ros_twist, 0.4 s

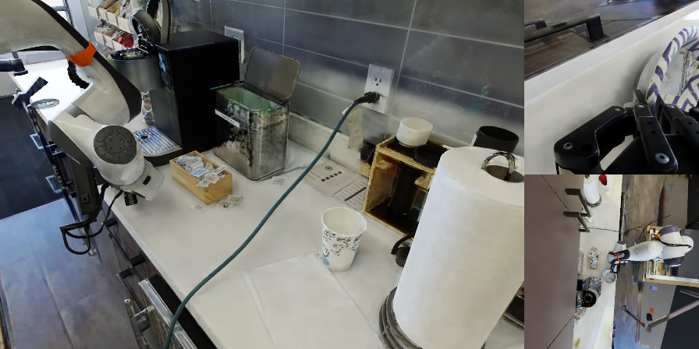R 434 226 26, 16 69 -71, 16 69 71, 13. Camera 255 -579 553, 52 66 -55, 79 -61 1

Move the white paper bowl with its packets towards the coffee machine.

twist: {linear: {x: -0.008, y: -0.009, z: 0.008}, angular: {x: 0.00, y: 0.00, z: 0.02}}
gripper: {position: 0.064}
